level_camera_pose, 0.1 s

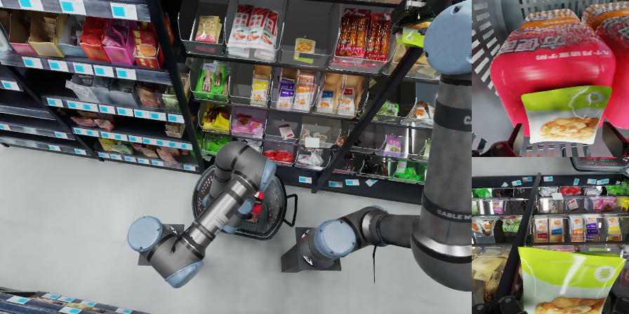R 391 388 519, 7 88 48, -99 -1 17, 77. L 70 1444 502, 14 88 45, -95 -1 31, 88. Camera 1775, -1 88 47, 100 1 0
R598597380507588548401499517077 L518861375514588545405499531088

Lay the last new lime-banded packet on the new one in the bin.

R598597380507588548401499517076 L517862375514588545405499531088
